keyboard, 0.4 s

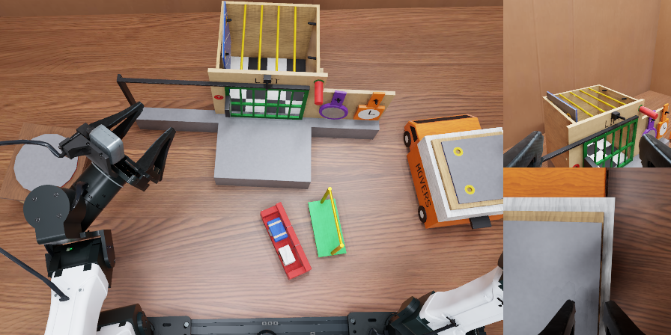R 490 726 277, -17 96 23, 98 13 15, 21. L -153 587 276, 62 -14 77, 78 -1 -63, 60. Camera 893, 0 94 33, 100 0 0

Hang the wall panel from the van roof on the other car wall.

R> r1 x1
